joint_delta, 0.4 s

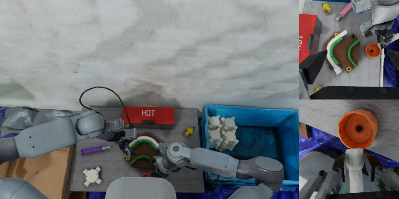R joints -2 41 -65 113 146 -41 49, 241 -46 238, -27 36 -89, 24 -87 -42, 31. L joints -53 -36 92 -119 -73 34 29, 368 26 463, 4 -55 -83, -100 -8 0, 100. Camera -16 -6 1555, 49 -2 -87, 0 -100 2

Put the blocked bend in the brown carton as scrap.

R557526489560480599582469 L492612580442535480532444
